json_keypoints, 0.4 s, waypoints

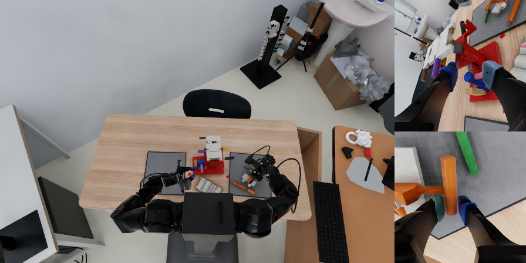R 273 -272 38, -1 1 -100, 74 -67 -1, 13. L 246 59 163, 39 -88 -27, -68 -7 -73, 29. Camera -111 17 1246, 47 2 -88, 2 -100 -2
{"right": {"points": [274.8, -273.2, 158.2, 261.3, -261.3, 38.4, 285.4, -283.2, 38.0]}, "left": {"points": [199.4, 164.1, 196.2, 229.3, 56.8, 145.2, 262.8, 60.4, 181.2]}}

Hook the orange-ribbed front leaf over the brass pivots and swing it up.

{"right": {"points": [273.4, -272.3, 177.9, 267.4, -263.6, 58.0, 282.2, -277.1, 57.9]}, "left": {"points": [198.4, 163.3, 196.4, 229.0, 56.1, 145.6, 262.3, 59.7, 182.1]}}
